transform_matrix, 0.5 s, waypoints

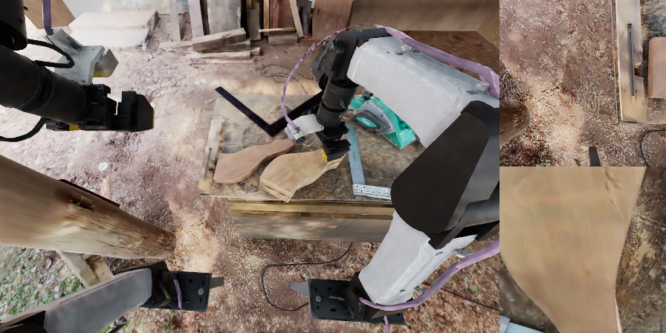R 365 -156 146, -2 -2 -100, 94 34 -2, 93. L 274 270 309, 48 -1 -88, 1 -100 2, 94. Camera 40 9 545, 52 5 -85, 5 -100 -3
right matrix: -0.337 0.941 -0.017 0.365 0.941 0.337 -0.022 -0.156 -0.015 -0.024 -1.000 0.146; gripper: 0.093
left matrix: 0.875 0.007 0.484 0.274 0.015 -1.000 -0.012 0.270 0.484 0.018 -0.875 0.309; gripper: 0.094

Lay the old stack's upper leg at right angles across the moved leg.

right matrix: -0.482 0.876 -0.012 0.356 0.876 0.482 -0.009 -0.163 -0.002 -0.015 -1.000 0.154; gripper: 0.094
left matrix: 0.875 0.007 0.484 0.274 0.015 -1.000 -0.013 0.270 0.484 0.018 -0.875 0.309
